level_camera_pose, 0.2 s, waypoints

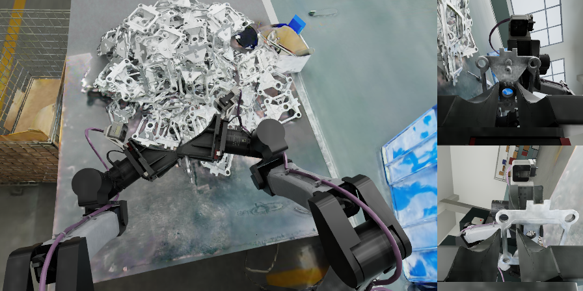R -79 539 256, -99 -11 11, -8 97 24, 24. L -100 576 259, 79 -10 61, 6 -97 -24, 27. Camera 763, 0 90 44, 100 0 0
R480635314401489511492597524024 L475644315579490561506403476027

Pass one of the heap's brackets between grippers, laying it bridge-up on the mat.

R488635316401489511492597524025 L475644315579490560506403476000
